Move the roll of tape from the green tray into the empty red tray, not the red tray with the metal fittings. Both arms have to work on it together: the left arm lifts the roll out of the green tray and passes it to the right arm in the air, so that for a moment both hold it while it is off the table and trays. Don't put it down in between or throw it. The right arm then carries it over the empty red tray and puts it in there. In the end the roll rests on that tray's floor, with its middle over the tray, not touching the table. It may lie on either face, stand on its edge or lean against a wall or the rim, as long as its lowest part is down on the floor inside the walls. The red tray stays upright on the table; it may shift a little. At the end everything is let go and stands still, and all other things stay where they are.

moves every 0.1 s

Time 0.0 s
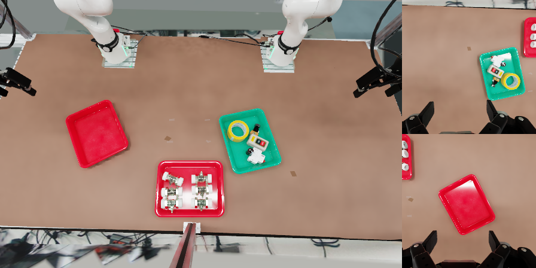C572 R354628324503600496400503499089e361565446 L622617318503600492400503498089e624566441

L495507502500500500473
L490513503500499500473
L481523506500498500474
L474529507499496500491
L469533510499494501500
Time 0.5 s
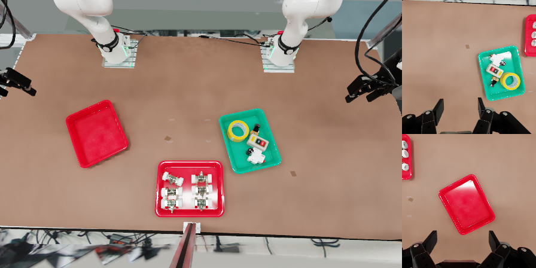C572 R354628324503600496400503499089e361565446 L618624319503600494400503497062e624566441

L468534513499492501500
L469533515499491501500
L470531517499490501500
L470530518498490501500
L470529518498490501500
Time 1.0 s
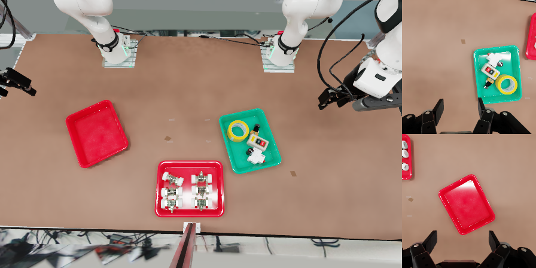C572 R354628324503600496400503499089e361565446 L607639321504600496401503486062e622566442

L470529518498490502500
L470529518498490502500
L469529518498490502500
L469529518499490502500
L468529518499490502500
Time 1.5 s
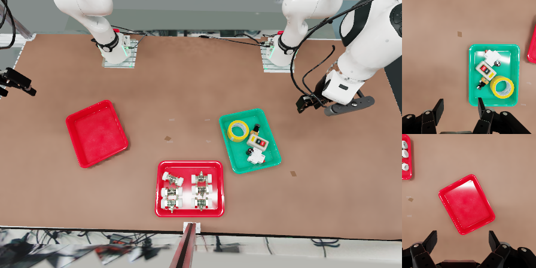C572 R354628324503600496400503499089e361565446 L596652326504600497403503475062e621566443

L469530516499490502500
L469531515499490503500
L468532513499489503500
L468533512499489503500
L468534510500490503500
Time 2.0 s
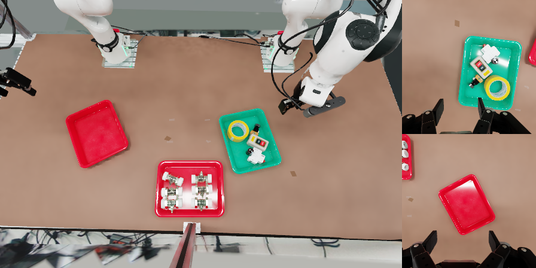C572 R354628324503600496400503499089e361565446 L586664331504600497407503464062e619566443

L467536509500490503500
L467537508500490503500
L467537508500490503500
L468537508501490502500
L469538508501489502500
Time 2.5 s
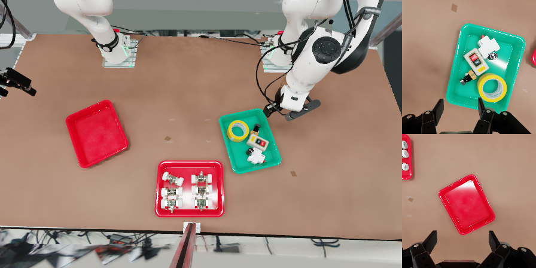C572 R354628324503600496400503499089e361565446 L576678334503600499412502453062e617567438

L469538507500489502500
L471539506500490502500
L472539507500490502500
L474540506500491501500
L475540506500491501500
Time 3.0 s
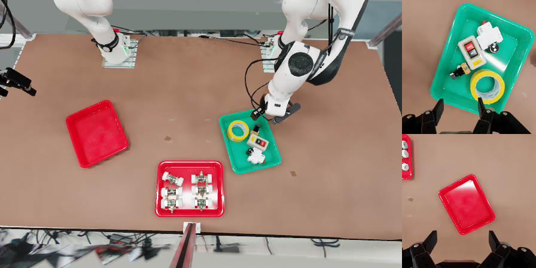C572 R354628324503600496400503499089e361565446 L566693338500600501418501443062e615569431

L483528503499494500500
L486527501499496499500
L489524500498497499500
L489523500498497499500
L492518500498498499500
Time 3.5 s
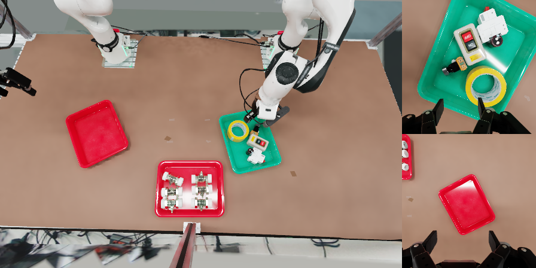C572 R354628324503600496400503499089e361565446 L561703339499600502421500438062e613572424

L494516500
L495514499
L496513499
L496513499
L497512499
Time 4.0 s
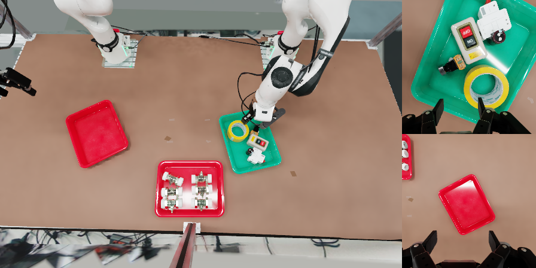C572 R354628324503600496400503499089e361565446 L559708339499600502422500438062e612574421

L497512499
L498511499
L498510499
L498507498
L499505498
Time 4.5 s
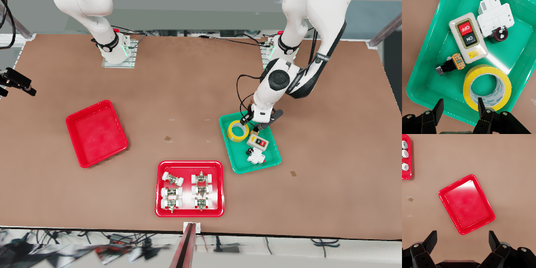C572 R354628324503600496400503499089e361565446 L559711340499600502422501438062e611575419

L499502498
L500501498
L500501498
L500501498
hold
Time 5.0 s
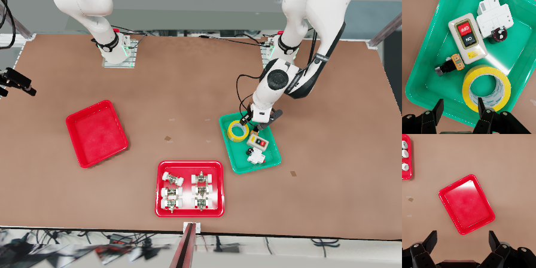C572 R354628324503600496400503499089e361565446 L558712339500600501422500438062e611575419

hold
hold
hold
hold
hold
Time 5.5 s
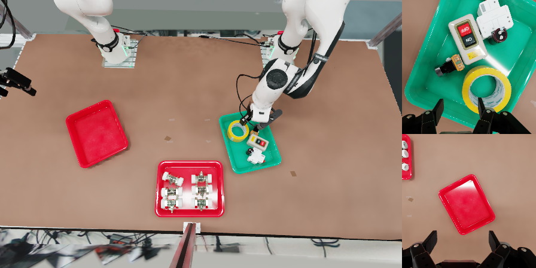C572 R354628324503600496400503499089e361565446 L559712339500600500422500438062e610575419

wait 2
L498508497
L496517494
L495526494
L494530494
L494529494
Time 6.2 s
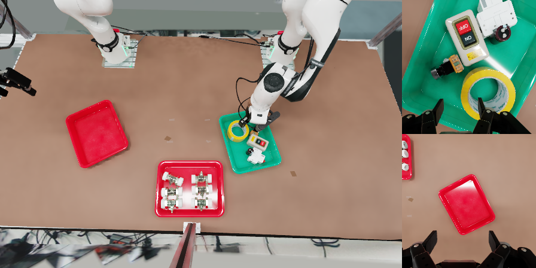C572 R354628324503600496400503499089e361565446 L558718339501600499422500438062e610577416

L495520493
L495515493
L496511493
L496510493
L497510494
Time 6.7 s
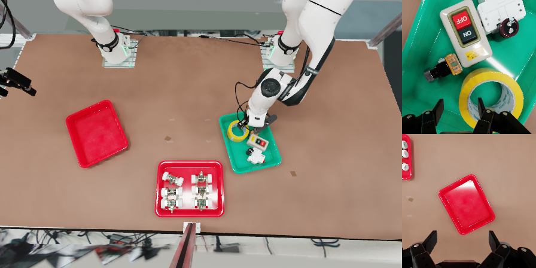C572 R354628324503600496400503499089e361565446 L558724339501600500422500438062e608580412

L497510494
L497511494
L496511494
L496508494
L496505494
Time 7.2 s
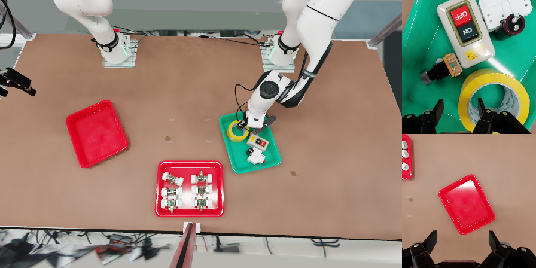C572 R354628324503600496400503499089e361565446 L558728339501600500422500438062e608582410

L496503494
L497501494
L498501495
L499501497
hold
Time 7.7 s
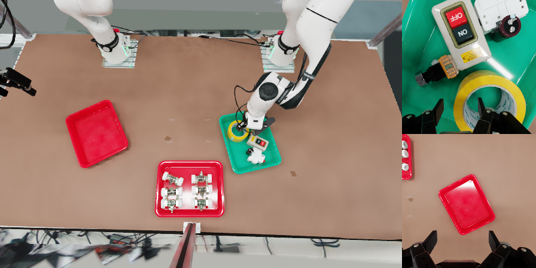C572 R354628324503600496400503499089e361565446 L557728337500600499422500438062e607583409

hold
hold
hold
hold
hold
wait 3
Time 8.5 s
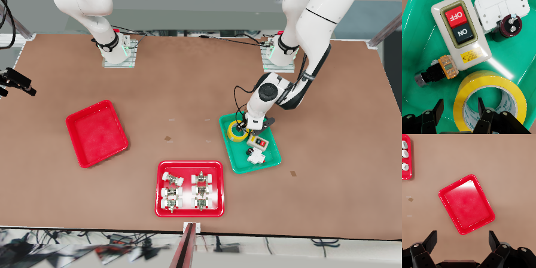C572 R354628324503600496400503499089e361565446 L557728337500600500422500438062e607583408

hold
hold
L500499500500500500460
L500499500500500500460
L500499500500500500460
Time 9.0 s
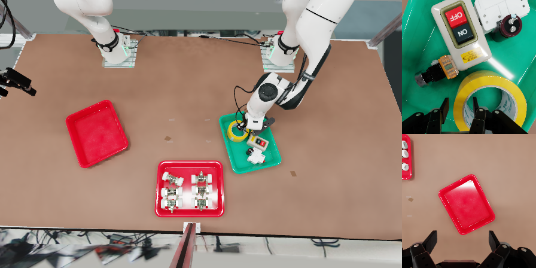C572 R354628324503600496400503499089e361565446 L557728337500600500422500438045e607583408

L500499500500500500460
L500499501500500500471
L500499501500500500479
L500499501500500500479
L500499501500500500479
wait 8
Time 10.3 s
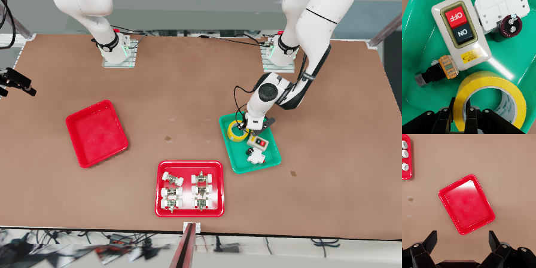C572 R354628324503600496400503499089e361565446 L557728337500600500422500438021e607583409

R508504501500500499478 L500491501
R516508502500500499478 L500484501
R529514503500500495478 L500471500
R540518504500501491494 L499459499
R546520505499501485500 L497451499
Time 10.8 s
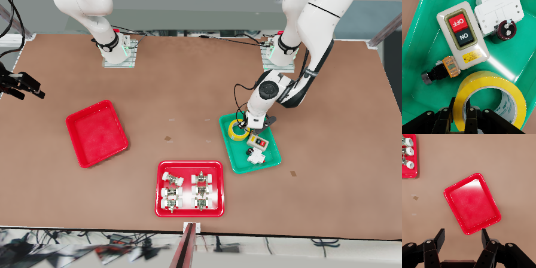C572 R362632325508600498400508498067e361565446 L558723337502600500421502438021e608580412

R547520506499502482500 L495448500499500503490
R546519508499502480500 L490450501498502509490
R545518509499501479500 L486454501497504515490
R545517510498500478500 L484461501495507520490
R545517510498499478500 L485467501493508522490
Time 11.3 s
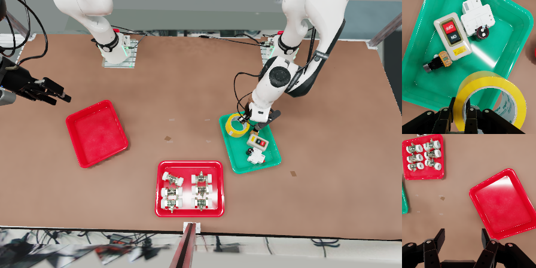C572 R380641326533594499406533500067e361565446 L551706337490599498420491440021e611574421

R544516511498499478500 L483472499491508523490
R544515511498499478500 L482475498490508523490
R544514510497500478500 L479477496489508523490
R544514510497500478500 L478478494489508523490
R544515509497500478500 L477479492488508522490
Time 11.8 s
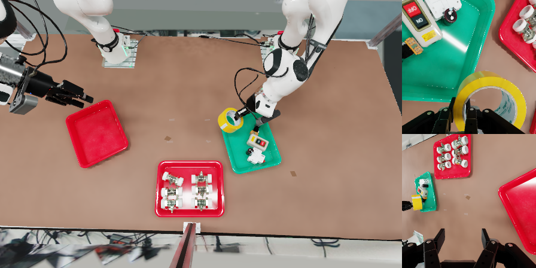C572 R397648328558581499419558500067e362566445 L541698338460591493422462451021e614571425

R544515508498500478500 L478481491488507522490
R544515507498501478500 L477483490488507521490
R544515504498501478500 L477485489488506521490
R543516503498501479500 L475488487489506521490
R544517501498500479500 L472491485489506522490
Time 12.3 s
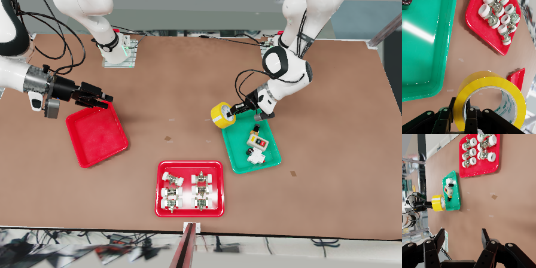C572 R413652331577564499436577501067e362566444 L531692338438578489430439463021e615571426

R544516501498500479500 L469493484490506523490
R545516500498501479500 L467493481491506525490
R546515501499501478500 L466493479491506525490
R546513502499500478500 L466493478491506526490
R547511503499499478500 L465493477491505526490
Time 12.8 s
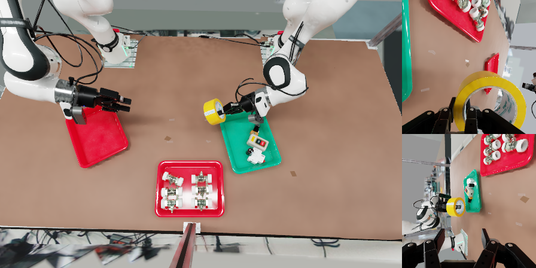C572 R432659332592538498462592501067e364569434 L518690339417555492448418478021e619576416

R547510502499500478500 L465493477491504526490
R548509501499500477500 L465494477491504526490
R548508501499500477500 L465494477491503526490
R547507500499500479500 L465494476491503527490
R547506499498500480500 L466494476491502527490
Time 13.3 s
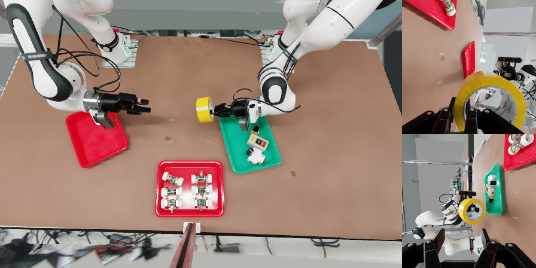C572 R449663334599512498488599502067e367574423 L505688339404529500471405491021e622587401

R548504496498500484500 L465494475492502527490
R550502494498500488500 L464495475492501526490
R551500493498501493500 L461497476493499521490
R549497493498501495500 L460499478494498516490
R536497493498501498500 L468500480496497510490
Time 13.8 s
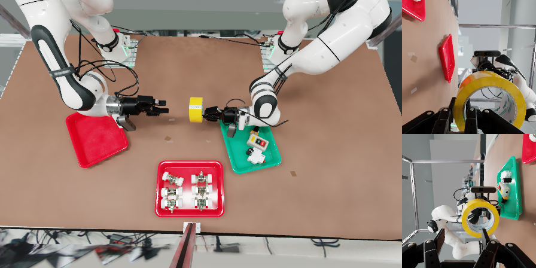C572 R467665335600501499500600502067e371579415 L492688337400505505495400497021e622601389

R531497492497501499500 L472498482497496507490
R526498491498502499500 L477496482497496505490
R524498491498502499500 L481496482497495504490
R519500492498502499500 L488498481497495503490
R517500492 L490500481498494502490
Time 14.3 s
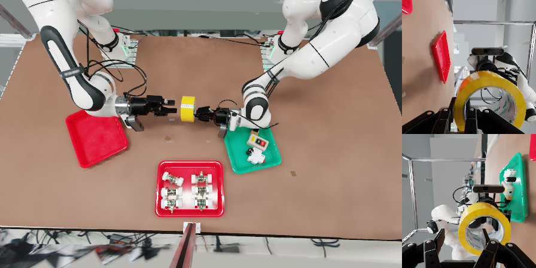C572 R475665335600500500500600501067e374580414 L484686338400502507498400498021e618606386

R516500492498502499500 L492502481498494502490
R516500492498503499500 L492503481499493501490
R516500492498502499500 L492503481499493501490
R514500493 L493503481499493501490
R513499493 L493502480499493501490
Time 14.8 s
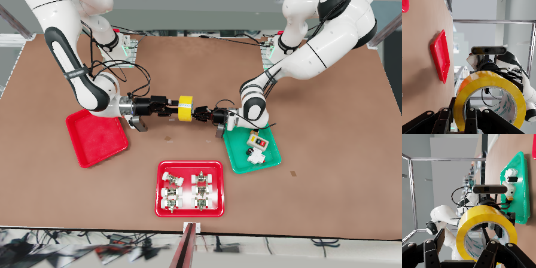C572 R478665335600500500500600501067e375581413 L481686338400502508498400499021e617607386

R513499492499503499500 L494502480499493502490
R513499493499503499500 L494502479499493502490
R511500493 L495503480499493502490
R509500494 L497503480499493501490
R507500493 L498503480499493501490
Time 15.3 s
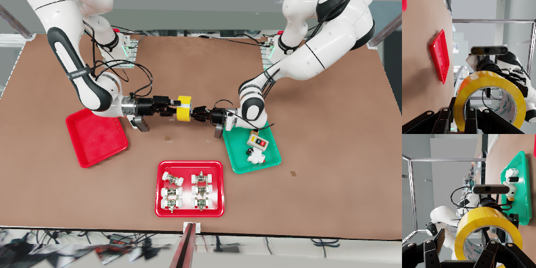C572 R480665335600500499500600502067e376581413 L480686338400501508499400499021e616607386

R506499493 L499503480499493501490
R506499493 L499503480499493501490
R506499493 L499502484499494501490
R505500495 L498501490500496501490
R504500497 L499499495
